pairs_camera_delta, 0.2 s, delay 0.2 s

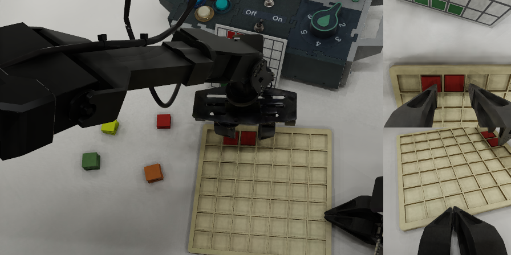R 211 134 699, -70 3 71, 35 -86 37, 0. L 90 11 768, 14 44 89, 98 6 -18, 35. Camera 729, -14 -43 -89

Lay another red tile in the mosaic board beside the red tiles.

R: position x=+1 y=+1 z=+2 rotation rx=-0.3 ry=+0.6 rz=-0.3 | L: position x=-59 y=-21 z=-4 rotation rx=-0.2 ry=-0.8 rz=-2.7 grip=+13
